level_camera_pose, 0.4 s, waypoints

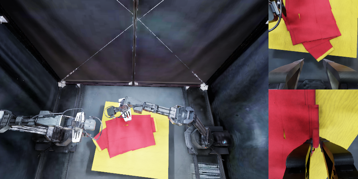R -49 1018 310, -12 99 -4, -30 0 95, 11. L -234 887 175, 42 91 0, 0 0 -100, 39. Camera 1137, 2 90 44, 100 -2 0
R488755327488599496470500595011 L441722294542591500500500400039

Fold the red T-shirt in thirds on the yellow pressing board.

R497753348488599500493499600000 L441722294542591500500500400040
